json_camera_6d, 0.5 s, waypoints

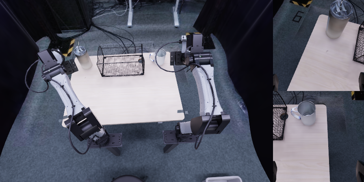R 239 -181 810, -2 -25 97, 100 -6 0, 97. L -395 -126 824, -26 -25 93, 92 -36 16, 97. Camera 949, -2 -49 -87
{"right": {"position": [0.239, -0.181, 0.810], "rotation": [-0.059, -0.965, -0.254, 0.998, -0.062, 0.005], "gripper": 0.097}, "left": {"position": [-0.395, -0.126, 0.824], "rotation": [-0.299, -0.898, -0.324, 0.919, -0.362, 0.155], "gripper": 0.097}}

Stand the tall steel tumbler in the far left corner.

{"right": {"position": [0.239, -0.181, 0.810], "rotation": [-0.059, -0.965, -0.255, 0.998, -0.063, 0.006], "gripper": 0.098}, "left": {"position": [-0.391, -0.106, 0.788], "rotation": [-0.415, -0.860, -0.298, 0.836, -0.489, 0.249], "gripper": 0.098}}
